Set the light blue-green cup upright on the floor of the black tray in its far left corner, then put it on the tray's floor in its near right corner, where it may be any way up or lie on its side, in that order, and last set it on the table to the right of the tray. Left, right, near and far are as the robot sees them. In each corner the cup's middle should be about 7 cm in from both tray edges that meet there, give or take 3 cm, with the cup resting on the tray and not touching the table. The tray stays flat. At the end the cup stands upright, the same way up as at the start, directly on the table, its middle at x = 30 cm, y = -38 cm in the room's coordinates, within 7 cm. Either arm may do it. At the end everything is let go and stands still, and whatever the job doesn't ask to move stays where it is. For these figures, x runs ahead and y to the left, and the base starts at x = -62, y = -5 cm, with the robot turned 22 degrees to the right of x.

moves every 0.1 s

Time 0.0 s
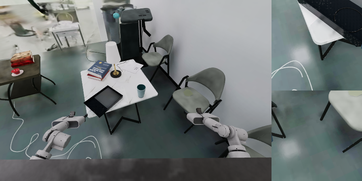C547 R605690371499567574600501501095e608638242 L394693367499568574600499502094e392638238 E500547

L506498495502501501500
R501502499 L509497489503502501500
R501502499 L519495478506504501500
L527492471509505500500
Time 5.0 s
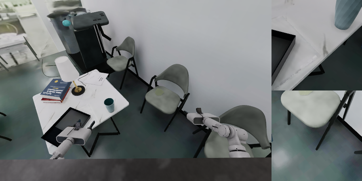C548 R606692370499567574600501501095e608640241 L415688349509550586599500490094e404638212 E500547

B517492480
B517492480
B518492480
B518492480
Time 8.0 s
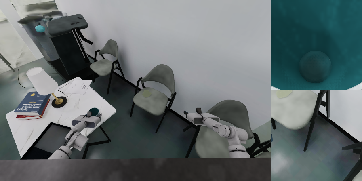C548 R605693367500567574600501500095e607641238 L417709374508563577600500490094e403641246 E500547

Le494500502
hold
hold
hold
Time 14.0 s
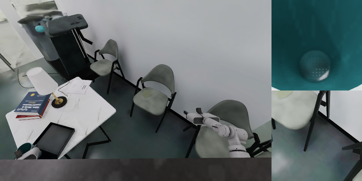C548 R605693367500567574600501500095e607641238 L325706306450564559576500565080e398634201 E500547

L500500500500500500489
L501490501500500500494
L501481501500500500494
L508477509500503500494
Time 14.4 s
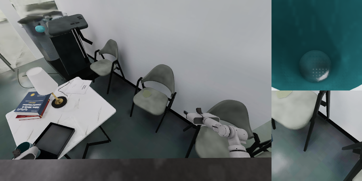C548 R605693367500567574600501500095e607641238 L326701306450564559576500565080e396633200 E500547

L516476517500505500504e481496493
L528485530500509500500
L537495539500513500500
L541499544500514500500
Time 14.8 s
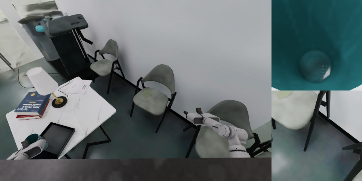C548 R605693367500567574600501500095e607641238 L339696319459564565585500553080e390634201 E500547

L542499545500513500500
L539500542501512500500
L536500539501512500500
L524504527500508500500
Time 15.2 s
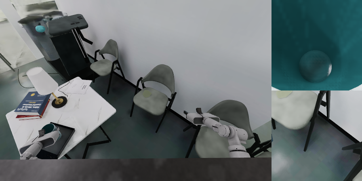C548 R605693367500567574600501500095e607641238 L355697335471564571593500537080e386637209 E500547

L513507516500505500500
L506505506
L502501502
hold
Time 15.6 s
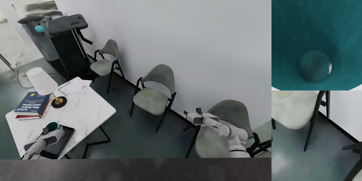C548 R605693367500567574600501500095e607641238 L357698338474564572594500535080e385637212 E500547

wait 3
L500506500
L500512500
L500513500
L500513500
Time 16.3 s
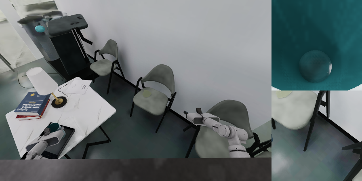C548 R605693367500567574600501500095e607641238 L357703338474564572594500534080e387638213 E500547

L500511500
L500509500
L500505500499500500514
L500501500499500500514
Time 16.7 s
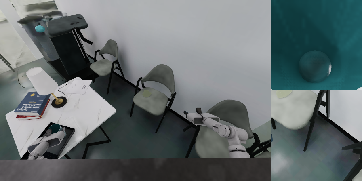C548 R605693367500567574600501500095e607641238 L357706338474564572594500534089e388638214 E500547

L500500500500499500508
hold
hold
hold
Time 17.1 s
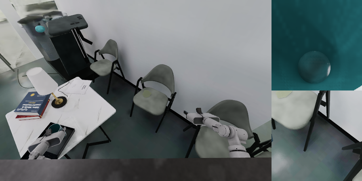C548 R605693367500567574600501500095e607641238 L357705339474564572594500534093e389638214 E500547

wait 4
L500500500500500500494
L500500500500500500494
L500499500500500500489
L500499500500500500489
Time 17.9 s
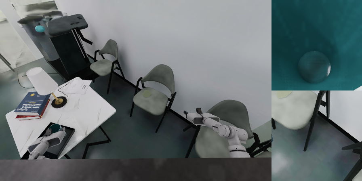C548 R605693367500567574600501500095e607641238 L357705339474564572594500534082e389638214 E500547

L500500500500500500489
L499500500500500500489
L500491500500500500494
L500482501500500500494
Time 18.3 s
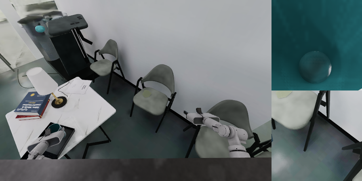C548 R605693367500567574600501500095e607641238 L357703338473564572594500535080e388638214 E500547

L503475511500502500494
L507471520500503500504
L513481538501504500500
L518493553501506500500
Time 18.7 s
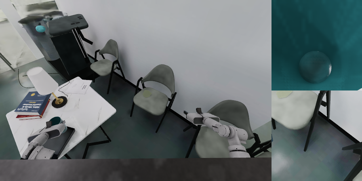C548 R605693367500567574600501500095e607641238 L361695350477564573595500530080e382639222 E500547

L520497561500507500500
L520497563500507500500
L521497564501507500500
L520497563501507500500
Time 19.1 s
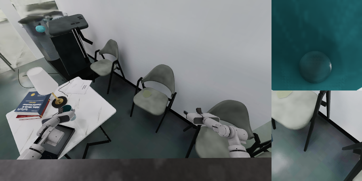C548 R605693367500567574600501500095e607641238 L370695375485564575598500520080e380638246 E500547

L520497562501507500500
L520497561500507500500
L516509547500505500500
L510520535501503500500
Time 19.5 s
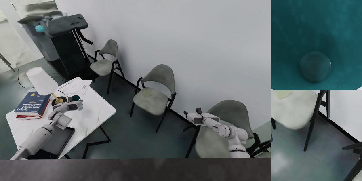C548 R605693367500567574600501500095e607641238 L378698397491564576599500511080e381633267 E500547

L506527517
L502525506
L501519502
L501513501
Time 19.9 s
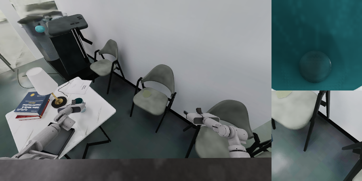C548 R605693367500567574600501500095e607641238 L378708399492564576599500511080e388631274 E500547

L501505501
hold
hold
hold
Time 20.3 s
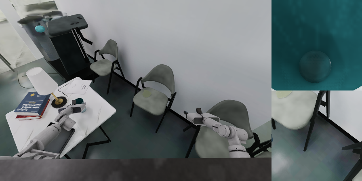C548 R605693367500567574600501500095e607641238 L379709400492564576599500511080e389631274 E500547

L499500500500500500514
L500500500500500500514
L500499500500500500508
hold
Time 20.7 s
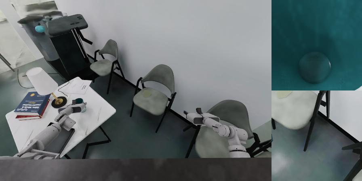C548 R605693367500567574600501500095e607641238 L379708400492564576599500511093e389631274 E500547

hold
hold
L501499493
L502497487
L502497480
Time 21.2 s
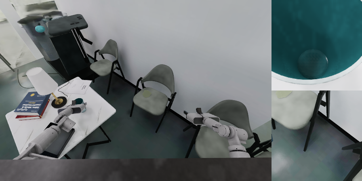C548 R605693367500567574600501500095e607641238 L380707397492563577599499511093e388633269 E500547

L502495477
L503489469502500501500
L504482463504500501500
L504479461506500501500
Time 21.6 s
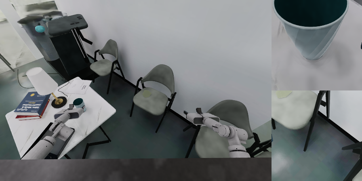C548 R605693367500567574600501500095e607641238 L381700384492560580599500510093e386639253 E500547

L504476464507501501500
L503482473505500501500
L502489482503500500500
L501494492
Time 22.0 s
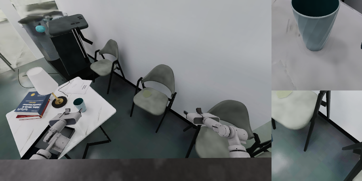C548 R605693367500567574600501500095e607641238 L382694374491554583599500511093e387641239 E500547

L500499497
L501500500
hold
hold
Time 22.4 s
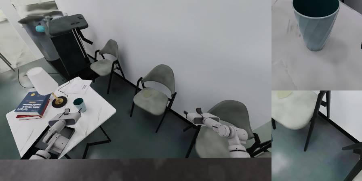C548 R605693367500567574600501500095e607641238 L382693374491554584599500510093e387641238 E500547

hold
hold
hold
hold
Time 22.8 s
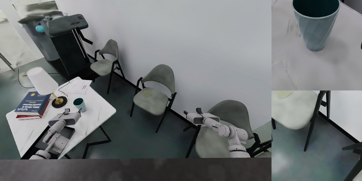C548 R605693367500567574600501500095e607641238 L382693374491554584599500510093e387641238 E500547

hold
hold
hold
hold
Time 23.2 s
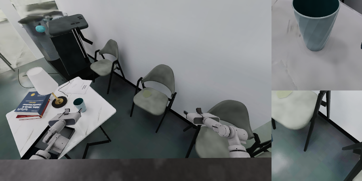C548 R605693367500567574600501500095e607641238 L382693374491554584599500510093e387641238 E500547

done
